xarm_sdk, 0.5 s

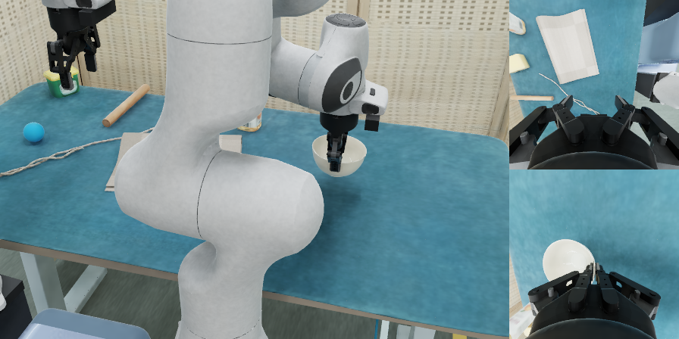R 499 -304 107, 18 1 -98, -98 -9 -18, 5. L 393 217 267, 2 1 -100, -100 -4 -2, 85. Camera -507 -474 739, 79 28 -54, 33 -94 0
right.set_servo_cartesian([499.4, -304.3, 107.1, -169.6, -0.2, -85.0])
right.set_gripper_position(52)
left.set_servo_cartesian([393.3, 216.7, 267.1, -179.0, 0.4, -87.5])
left.set_gripper_position(849)

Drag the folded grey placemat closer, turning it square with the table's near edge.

right.set_servo_cartesian([454.6, -356.2, 131.8, -169.7, -0.2, -85.7])
right.set_gripper_position(1)
left.set_servo_cartesian([455.4, 181.6, 226.0, -180.1, 0.0, -82.7])
left.set_gripper_position(781)
